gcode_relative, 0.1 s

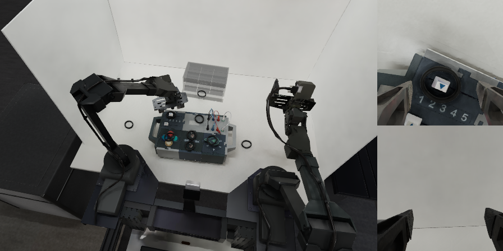R 293 -284 373, 100 4 -3, 4 -100 -6, 67. L 298 159 140, 31 13 -94, 41 -91 1, 61. Camera -340 -30 976, 55 9 -83, 16 -99 0

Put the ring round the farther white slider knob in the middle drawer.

T2 G91 G1 X-0.5 Y0.5 Z-0.7 A0.0 B0.0 C0.0 S61.2
